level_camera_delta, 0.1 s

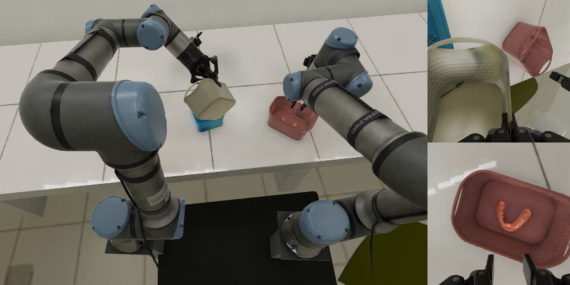R 312 765 593, -11 99 2, 96 12 -26, 35. L 7 682 630, 68 67 -30, 73 -63 26, 3. Camera 940, -1 87 49, 100 1 0

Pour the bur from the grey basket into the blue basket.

R500500500500500500499 L499501498499498499497
